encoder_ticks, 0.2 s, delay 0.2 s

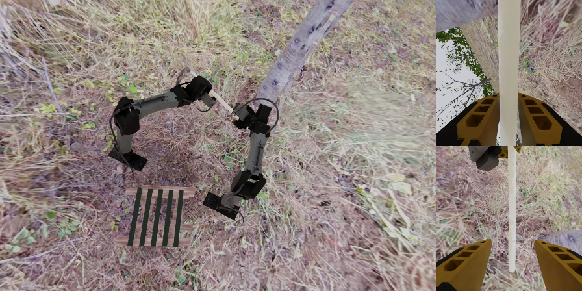R joints 8 107 99 -44 -30 -66, 467 -155 318, 45 58 -68, 89 -23 40, 65. L joints -29 116 99 -17 -16 95, 533 74 309, 84 -13 -53, -47 36 -81, 23. Camera -3 -129 1100, 31 0 -95, 44 -89 14
2143,3269,3172,1551,1706,1300,65,1721,3369,3173,1852,1861,3130,23

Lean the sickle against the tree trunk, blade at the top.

2143,3269,3172,1551,1706,1300,66,1719,3371,3181,1859,1858,3126,0
